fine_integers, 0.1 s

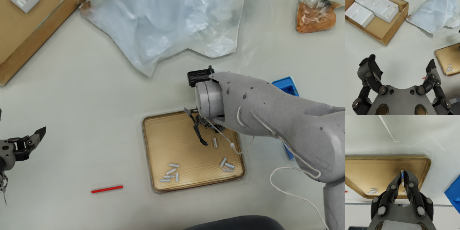R 443 -104 23, 0 0 -100, 2 -100 0, 6. L 457 340 262, 78 -22 -59, -28 -96 -1, 121. Camera 192 43 1201, 24 -4 -97, -16 -99 0
44298,-10382,2286,31409,283,8,568,45698,34050,26222,26708,-3868,13604,12060

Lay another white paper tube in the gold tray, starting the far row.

44276,-10363,1760,31402,295,27,40,45698,34050,26222,26708,-3869,13604,12060
